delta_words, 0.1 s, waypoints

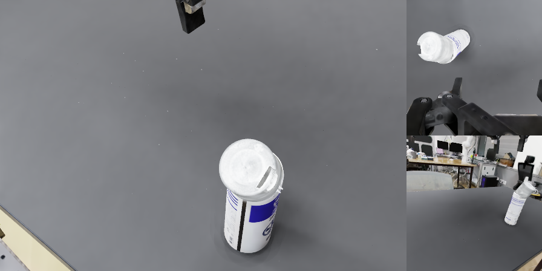R -36 425 419, 16 98 -13, -62 20 76, 88. Camera 739, 0 84 54, 100 0 0

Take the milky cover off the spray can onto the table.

R right 18 down 8 near 32 tipaway 5 ccw 1
